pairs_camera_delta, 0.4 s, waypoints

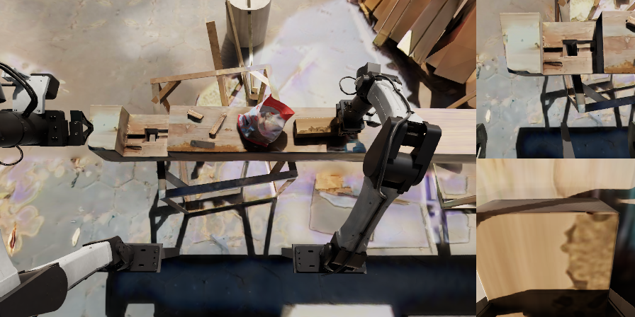R 357 -114 881, -3 31 95, 1 95 -31, 57. L -373 -68 546, -1 -14 99, 100 1 2, 98. Camera 812, 1 -32 -95

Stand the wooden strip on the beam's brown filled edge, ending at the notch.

R: position x=-2 y=+36 z=-62 rotation rx=+2.1 ry=+0.0 rz=-1.1 grip=-40 | L: position x=+30 y=-2 z=+17 rotation rx=-2.2 ry=+3.9 rz=+9.8
